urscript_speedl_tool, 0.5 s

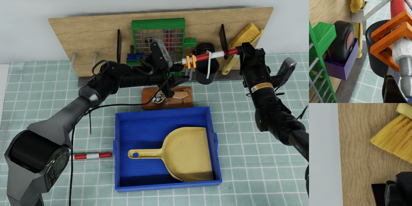R 234 618 471, -13 9 99, 2 100 -8, 24. L 55 656 422, 85 43 31, 33 1 -94, 33. Camera 858, -4 89 45, 100 4 0

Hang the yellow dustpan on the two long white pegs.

speedl(in_tool([-0.009, 0.000, -0.003, 0.00, 0.07, 0.01]), a=5) # right
rq_move(255) # right
speedl(in_tool([-0.057, 0.205, -0.059, -0.34, -0.26, 0.09]), a=5) # left
rq_move(113) # left
